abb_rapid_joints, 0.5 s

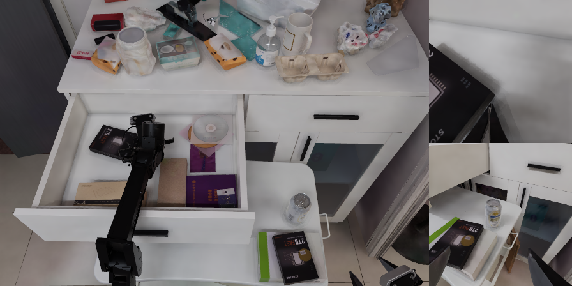R joints -28 36 41 -26 -58 -20, 254 -278 209, 84 48 -26, 50 -87 0, 88. L joints 0 119 127 -40 -26 -10, 581 384 185, 66 43 -62, 45 -88 -13, 0. Camera -33 71 1076, 58 8 -81, 13 -99 0
T_ROB_R: MoveAbsJ [-28.3,36.1,40.7,-25.8,-58.0,-20.0], vmax, fine, tool0;
T_ROB_R: g_MoveTo 87.6;
T_ROB_L: MoveAbsJ [0.4,119.3,126.5,-40.2,-26.2,-10.0], vmax, fine, tool0;
T_ROB_L: g_MoveTo 0.0;

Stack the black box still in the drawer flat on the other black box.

T_ROB_L: MoveAbsJ [4.7,119.0,125.8,-38.8,-30.1,-3.8], vmax, fine, tool0;
